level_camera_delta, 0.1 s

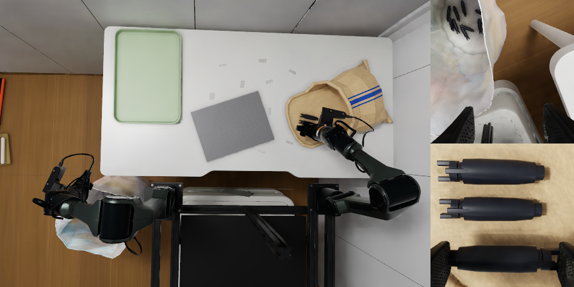R 449 1075 94, 6 98 19, 98 -1 -21, 71. L -400 1013 -132, -5 100 0, 40 2 92, 44. Camera 1116, 6 100 4, 100 -6 0

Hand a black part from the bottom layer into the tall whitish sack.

R485466503498503504459 L527492539507508492501
